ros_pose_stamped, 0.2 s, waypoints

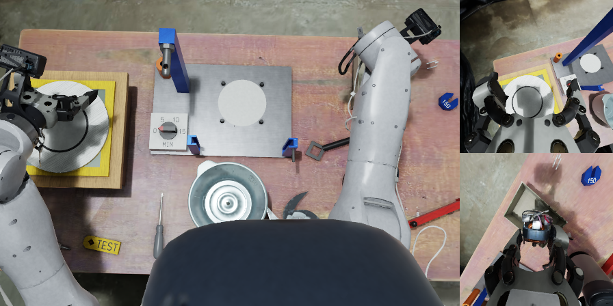R 560 -325 120, 27 -32 -91, -78 -63 -1, 53. L 459 349 267, 78 -20 -59, -26 -97 -1, 121. Camera 188 23 1067, 17 0 -98, 3 -100 0
right_pose: {position: {x: 0.5599, y: -0.3247, z: 0.1198}, orientation: {x: 0.881, y: -0.424, z: 0.193, w: 0.087}}
right_gripper: {position: 0.0535}
left_pose: {position: {x: 0.4593, y: 0.3493, z: 0.2675}, orientation: {x: 0.884, y: -0.120, z: 0.448, w: 0.055}}
left_gripper: {position: 0.1206}

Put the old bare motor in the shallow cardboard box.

right_pose: {position: {x: 0.5645, y: -0.3242, z: 0.1140}, orientation: {x: 0.880, y: -0.426, z: 0.193, w: 0.083}}
right_gripper: {position: 0.0132}
